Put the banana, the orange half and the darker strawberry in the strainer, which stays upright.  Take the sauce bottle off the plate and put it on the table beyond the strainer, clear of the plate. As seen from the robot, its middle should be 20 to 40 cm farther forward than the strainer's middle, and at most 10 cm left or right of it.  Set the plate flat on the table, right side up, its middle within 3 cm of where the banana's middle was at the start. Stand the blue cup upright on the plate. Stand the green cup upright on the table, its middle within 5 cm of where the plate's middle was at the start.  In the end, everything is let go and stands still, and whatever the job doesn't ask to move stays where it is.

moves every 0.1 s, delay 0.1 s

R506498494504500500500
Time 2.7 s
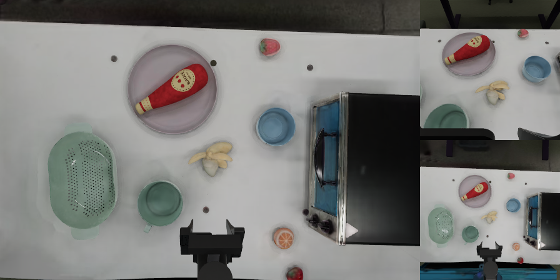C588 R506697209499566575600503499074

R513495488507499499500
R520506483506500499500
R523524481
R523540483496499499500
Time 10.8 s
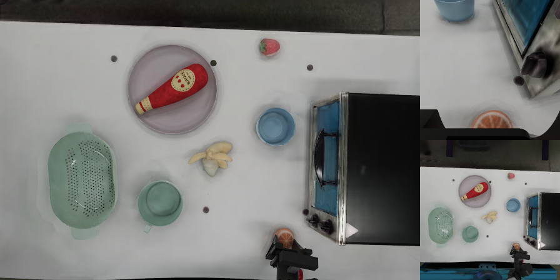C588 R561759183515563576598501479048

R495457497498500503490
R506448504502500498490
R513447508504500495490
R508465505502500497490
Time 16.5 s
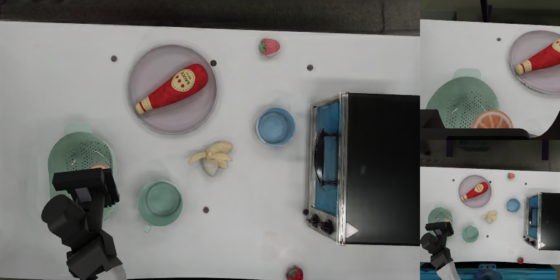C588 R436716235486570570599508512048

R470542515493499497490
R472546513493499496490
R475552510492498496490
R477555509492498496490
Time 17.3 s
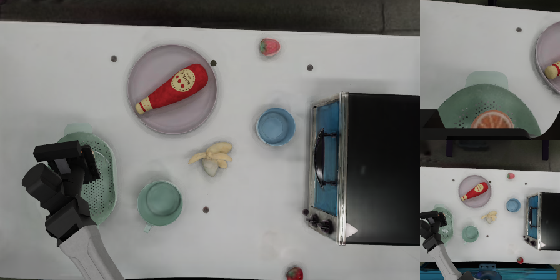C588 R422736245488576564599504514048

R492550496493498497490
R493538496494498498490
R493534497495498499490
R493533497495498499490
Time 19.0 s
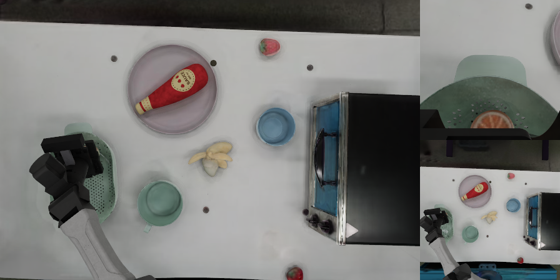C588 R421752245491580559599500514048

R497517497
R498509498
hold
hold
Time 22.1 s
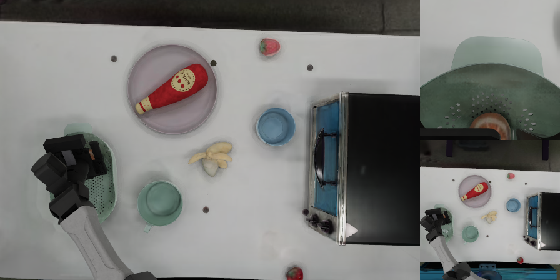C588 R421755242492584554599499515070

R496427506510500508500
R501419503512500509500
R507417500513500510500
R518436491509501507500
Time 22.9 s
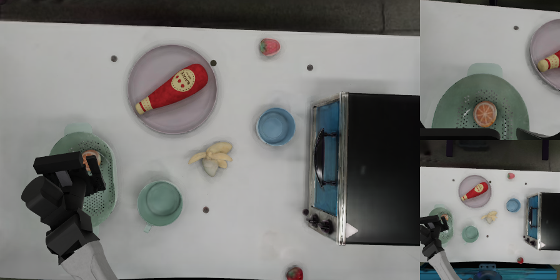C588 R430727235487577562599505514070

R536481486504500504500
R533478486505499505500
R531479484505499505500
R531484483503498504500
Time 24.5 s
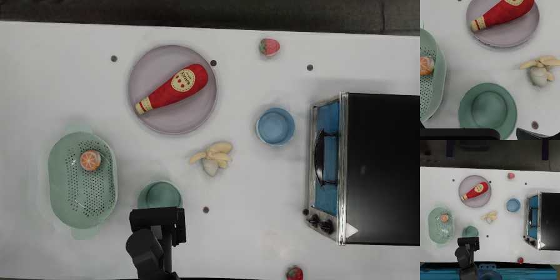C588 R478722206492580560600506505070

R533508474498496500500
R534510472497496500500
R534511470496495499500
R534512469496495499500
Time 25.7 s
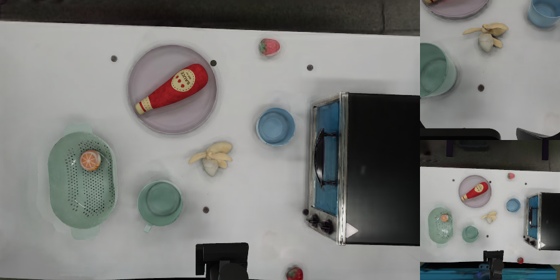C588 R515727184497583555600503501070

R528515470496493500500
R528515471497493500500
R527514472497492500500
R527514472497492500500
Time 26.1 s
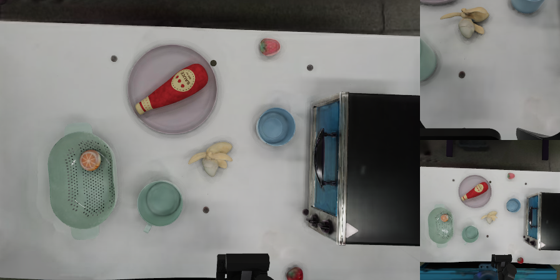C588 R528729176499585552600502498070

R527514473497493500500
R527516474497493500500
R528516476497493500500
R529515477497493500500
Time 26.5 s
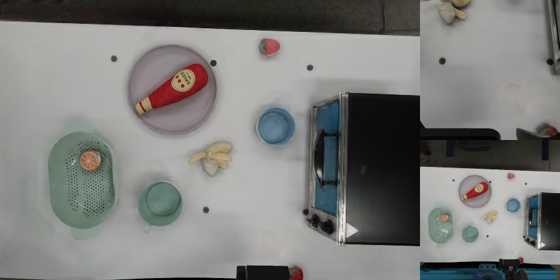C588 R539732167501587549600500497070

R531513479498494500500
R533509480499495499500
R536505482500495497500
R538504484501495496500
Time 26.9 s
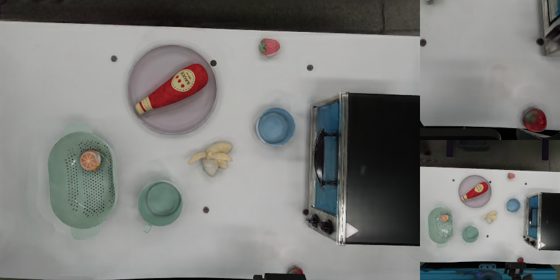C588 R550736158501590544600502496070

R538506484500495497500
R526505490501495498500
R524504492501496498500
R522503493502497498500
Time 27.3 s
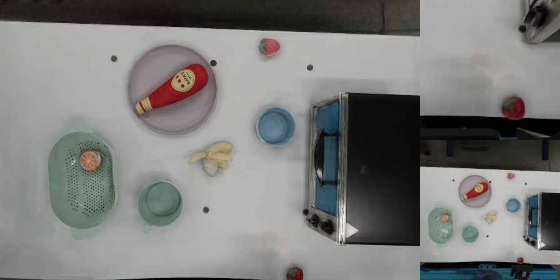C588 R559739153501591542600500496070

R525504492
R520503494502499498500
R517504497502498498500
R515504499502498498500
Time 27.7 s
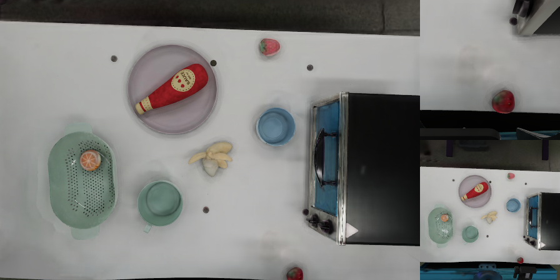C588 R564740149501591541600501495070

R516505499
R516504499502500498500
R517504499502500497500
R518503499502500497500
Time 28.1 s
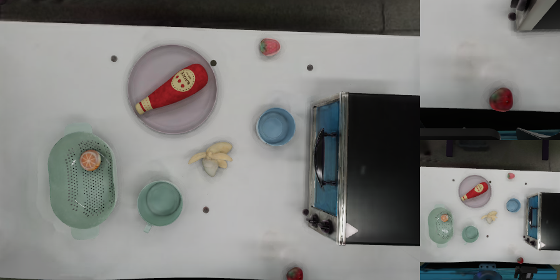C588 R565742148500591541600503495070

R519503499502500496500
R518503500502499496500
R516502501502499496500
R514501502502499496500
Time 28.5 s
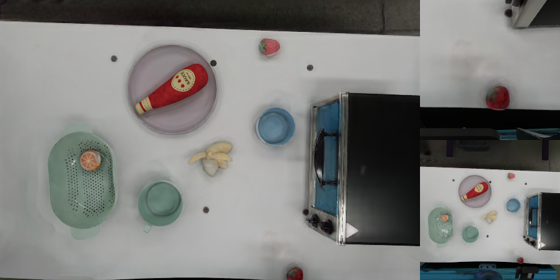C588 R567743147499592540600503494070

R513500502502499496500
R513500502502499496500
R513500501502499496500
R511500502502499496500
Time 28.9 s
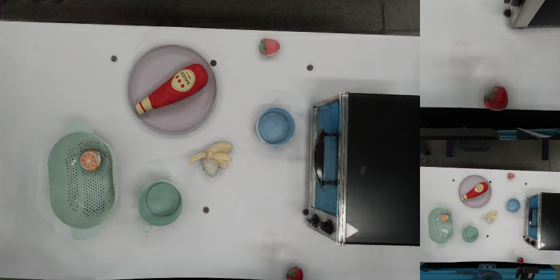C588 R568743147500591541600502494070

R507500502502499497500
R503499502
hold
hold
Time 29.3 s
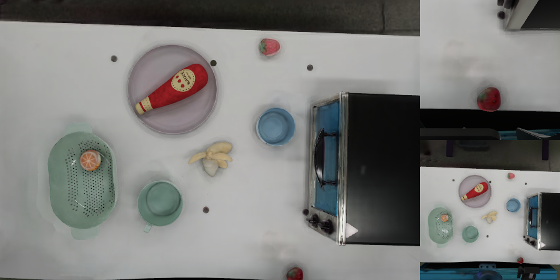C588 R570743147503591542600499495070

hold
hold
R502506504501501499500
R506512507501501498500
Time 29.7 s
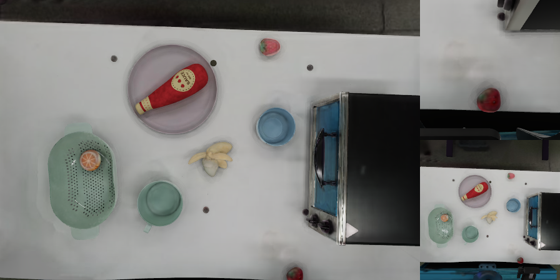C588 R571743148503591542600499495070

R506520510
R501528512
R493532512500502503500
R489532511499502504500
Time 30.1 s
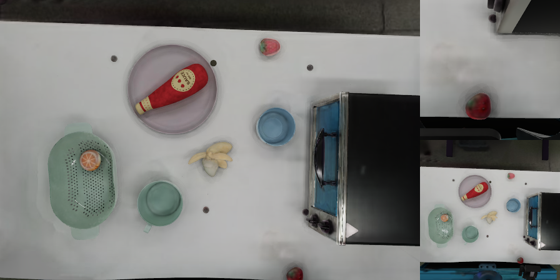C588 R575748150506590544600495496070

R490524508499502503500
R491520506499502503500
R491519505499502503500
R489520504498502504500
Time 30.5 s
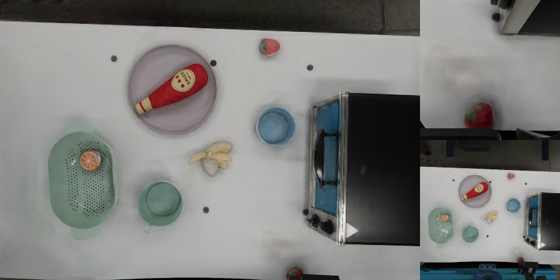C588 R575752153506589544600495496070

R487518503498502505500
R486517502498502504500
R487516502498502504500
R486518502498502505500
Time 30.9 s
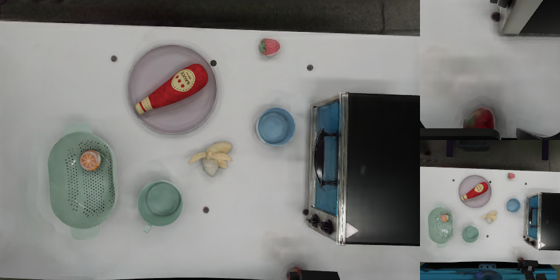C588 R575755154506589545600495496070

R486516501497502505500
R486515500497502505500
R485513499497501504500
R485513498497501504500
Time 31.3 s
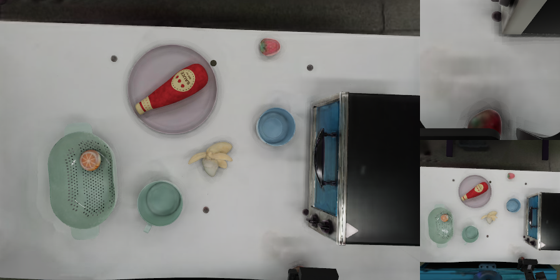C588 R575757155506589545600496496070

R485512497497502505500
R486511497497502505500
R486510497497502504500
R486509497497502504500
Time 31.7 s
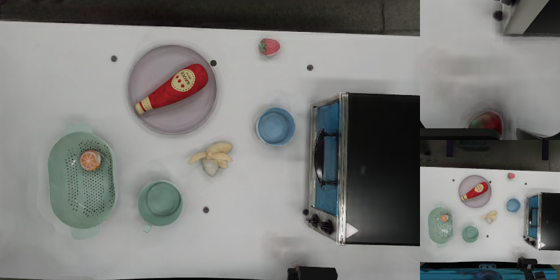C588 R574758156505589545600496496070

R486509497497502504500
R488507497497501504500
R494504497498501502500
R497502497
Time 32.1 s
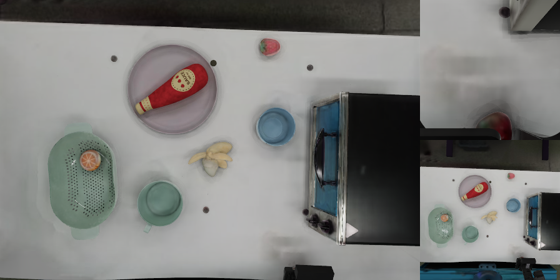C588 R572759156503590544600499495070

R497502497
R498502498
hold
hold
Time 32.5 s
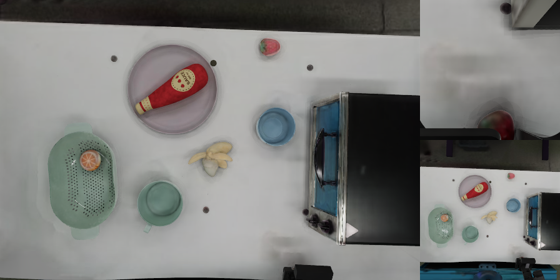C588 R571760155503590543600499495070

hold
R500500500500500500460
R500500500500500500460
R500500500500500500460
R500500500500500500460
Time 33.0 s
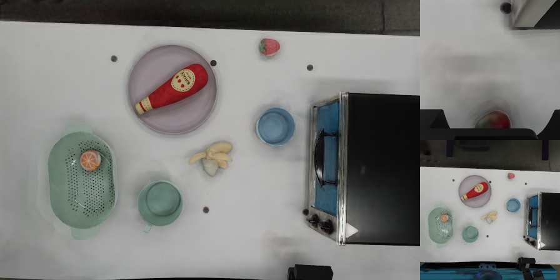C588 R571760155503590543600499495042

R500500500500500500460
R500500500500500500460
hold
R494491498499500503490
R489481496498500505490
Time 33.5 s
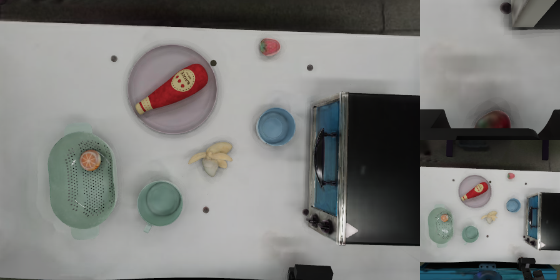C588 R571760155503591542600500495042

R490466497498500505490
R494452498
R508443503502500496490
R515444506503500492490
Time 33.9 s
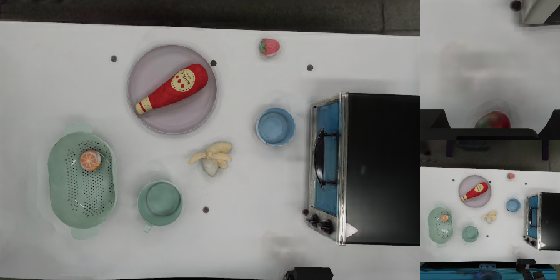C588 R568752154498591540600505495042

R510461504503500494490
R505475502502500497490
R501484501
R503485502
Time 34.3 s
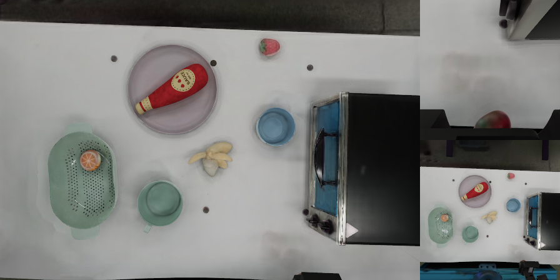C588 R570746154500591541600503495041

R505484503502500496490
R506484503502500496490
R507485503502500496490
R506488503502500497490
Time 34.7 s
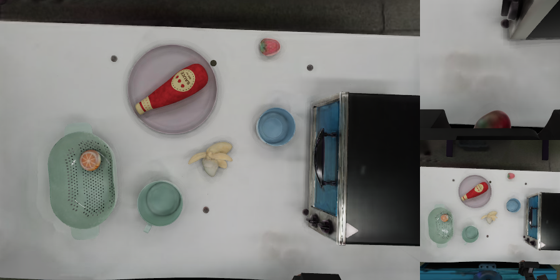C588 R570744154501591542600501495041

R503494502
hold
R498501500
hold
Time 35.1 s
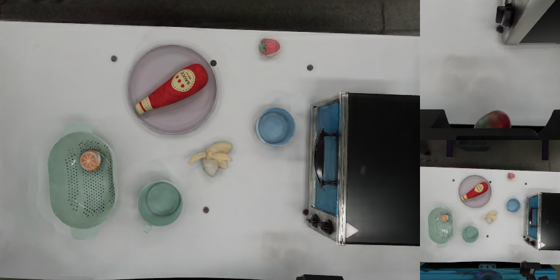C588 R571742155502591542600500495041

hold
hold
R489494505501500498490
R479486509502501496490
R467488511501501498490
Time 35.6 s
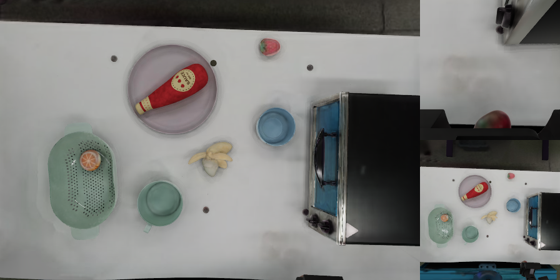C588 R570739156505590544600497495041

R459497510
R455508507497503506490
R453513505496504507490
R454511504495504506490
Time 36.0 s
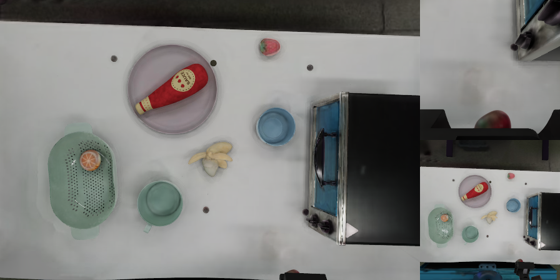C588 R557736162504588547600496497041

R455508504495504505490
R456507504495505505490
R457508503494506505490
R457508503494506504490
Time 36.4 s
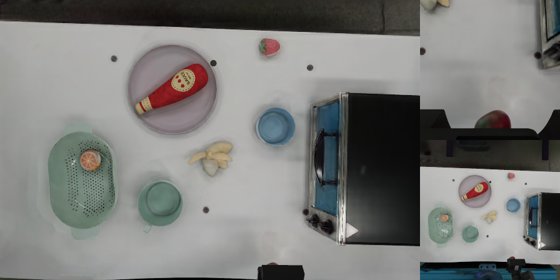C588 R544734167502588547600498500041

R458507503494506504490
R459506503495506503490
R461506503495507502490
R461506503495507502490
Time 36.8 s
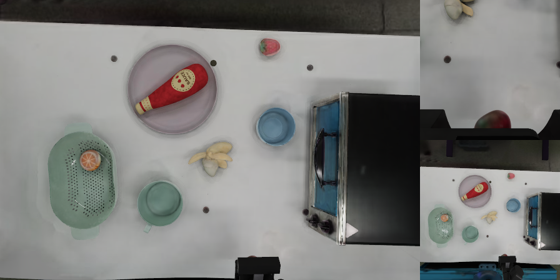C588 R529732172499588547600500502041

R462506504495507502490
R464506505495508501490
R465505506496507500490
R467503509497507500490
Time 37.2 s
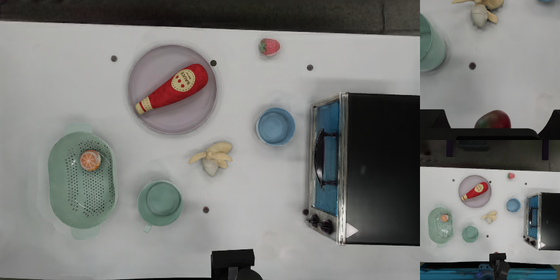C588 R515731176495589546600503505041

R469500512498507499490
R469497516499507499490
R469495521500507499490
R469495522501506499490
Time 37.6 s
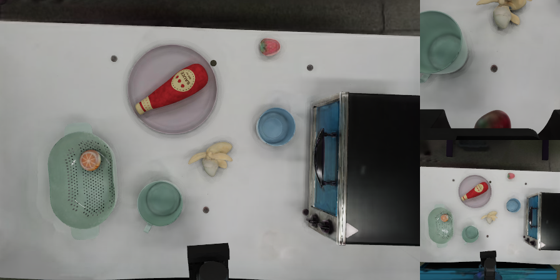C588 R501730179494590544600504506041

R469496523501506499490
R468496524501505498490
R467495527502505498490
R467495527503504499490
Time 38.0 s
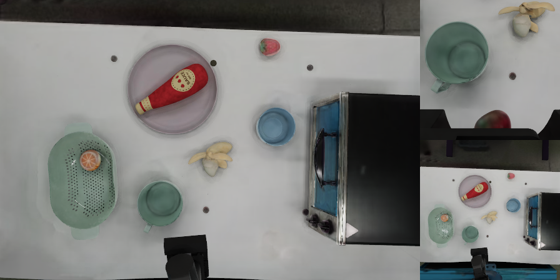C588 R489728183493590542600504508041

R467496527503504499490
R466496528503504499490
R465496529503504499490
R465496528503503499490
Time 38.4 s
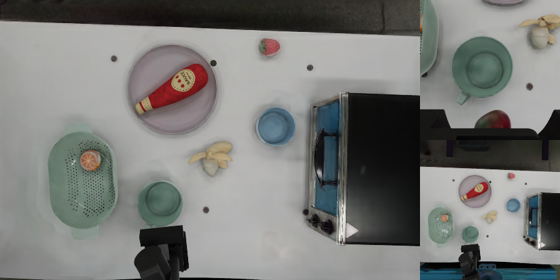C588 R477726189492590543599505509041

R465497528502503499490
R465498527502503498490
R466500526501502498490
R467501524501502498490
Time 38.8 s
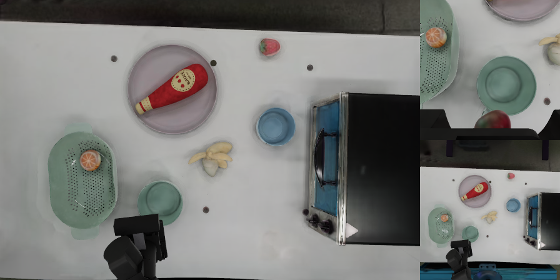C588 R464722197489588546599506511041

R469502523500502497490
R469503523500502497490
R469504523499502497490
R469507523499502497490
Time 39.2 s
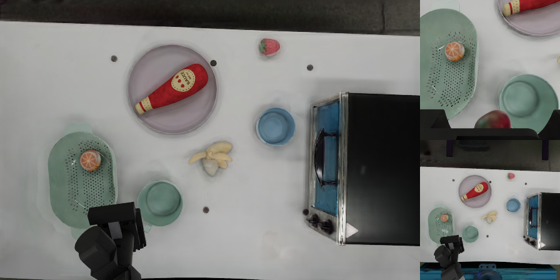C588 R452720205487587547599508512041

R469509523499502496490
R469514523499501496490
R468517523499501496490
R469523523498501496490
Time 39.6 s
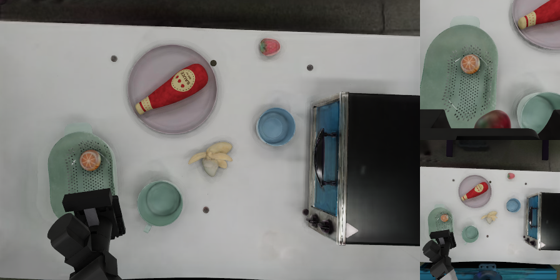C588 R440719212486587548599509514041

R469527523498501495490
R471533521498501495490
R473538520498501495490
R477544517498501495490
